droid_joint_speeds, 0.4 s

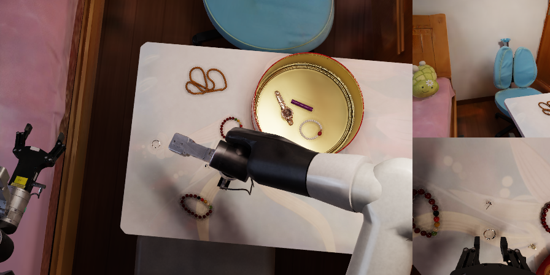R joints 102 11 -130 -95 112 51 -10, 343 -29 33, 1 0 -100, 94 -34 1, 32. L joints 37 21 -37 -123 -31 23 -29, 374 391 181, 94 -17 -28, -17 -99 3, 69. Camera 216 14 1303, 16 2 -99, 10 -100 0

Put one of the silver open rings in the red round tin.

[-0.02, -0.01, -0.02, 0.02, -0.03, -0.03, 0.01, 0.52, 0.00, 0.00, 0.00, 0.00, 0.00, 0.00, 0.00, 0.00]
